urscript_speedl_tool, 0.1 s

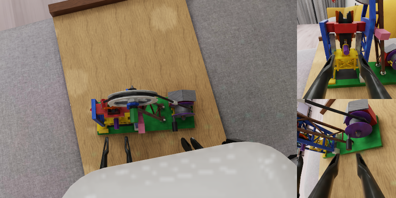R 87 686 43, -49 50 72, 76 65 7, 23. L -66 662 42, -2 1 100, 100 0 2, 33. Camera 781, 0 98 20, 100 0 0

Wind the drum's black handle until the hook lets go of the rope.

speedl(in_tool([0.004, 0.001, -0.011, 0.00, 0.00, 0.00]), a=5) # right
rq_move(92) # right
speedl(in_tool([0.000, 0.000, 0.000, 0.00, 0.00, 0.00]), a=5) # left
rq_move(24) # left
